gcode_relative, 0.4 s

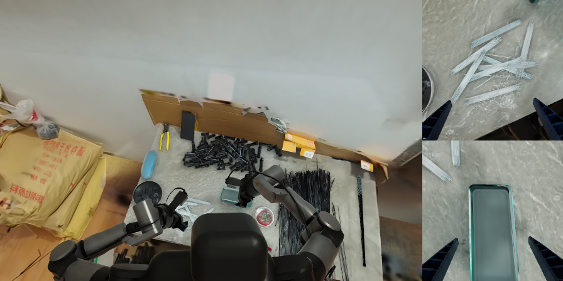R 398 -151 53, 9 33 -94, 97 -25 0, 91. L 290 134 131, 32 -25 -91, -62 -79 0, 101. Camera -12 15 1313, 49 -3 -87, -4 -100 2

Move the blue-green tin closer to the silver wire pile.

T1 G91 G1 X0.1 Y0.6 Z-13.0 A0.0 B0.0 C0.0 S88.8
